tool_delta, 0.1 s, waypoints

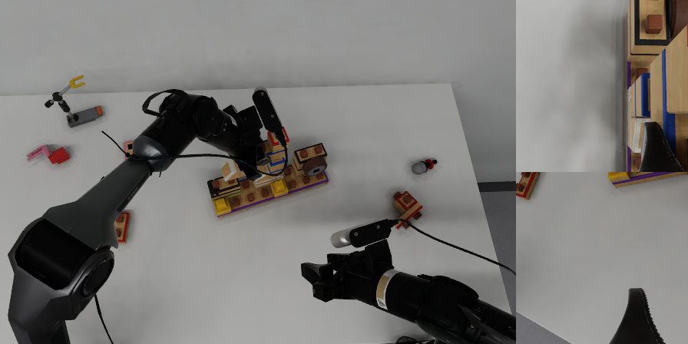R 104 676 154, -57 72 40, 82 44 37, 49. L 9 700 375, 48 86 17, 32 1 -95, 31. Camera 853, 0 90 43, 100 -1 0

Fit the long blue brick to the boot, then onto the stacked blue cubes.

R503495499502501500501 L497499504500499499488
